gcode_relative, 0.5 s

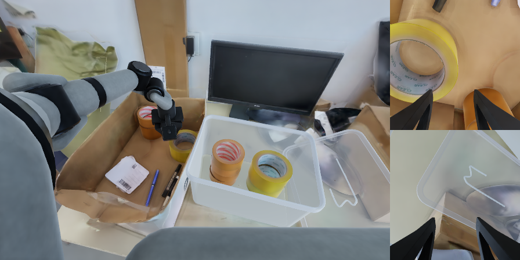R 266 -392 287, 0 0 -100, 89 46 0, 44. L 547 152 112, 1 1 -100, -17 98 1, 44. Base. Camera 64 58 620, 70 0 -72, 0 -100 0

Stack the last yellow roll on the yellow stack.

T1 G91 G1 X0.0 Y0.0 Z0.0 A0.0 B0.0 C0.0 S45.4
T2 G91 G1 X-9.8 Y-4.7 Z-61.3 A-0.2 B0.6 C-0.2 S31.3
